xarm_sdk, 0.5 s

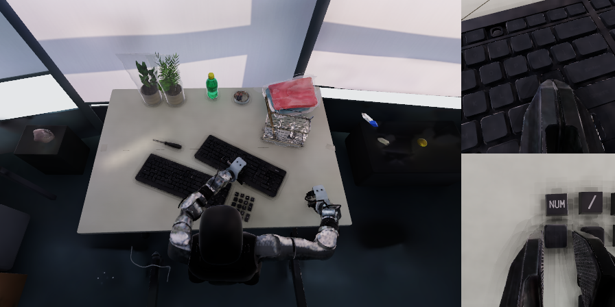R 223 -394 15, 50 13 -86, 24 -97 0, 21. L 390 -93 22, 56 -60 -57, -74 -67 -1, 0. Camera -108 -10 1129, 46 -2 -89, -2 -100 1
right.set_servo_cartesian([223.0, -394.1, 15.4, -179.7, -30.9, 13.7])
right.set_gripper_position(218)
left.set_servo_cartesian([390.4, -92.9, 22.2, -178.5, -55.0, -49.2])
left.set_gripper_position(0)

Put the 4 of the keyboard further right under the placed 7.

right.set_servo_cartesian([246.3, -358.8, 48.8, -180.0, -31.5, 26.1])
right.set_gripper_position(305)
left.set_servo_cartesian([380.0, -79.2, -2.2, -179.8, -49.9, -47.1])
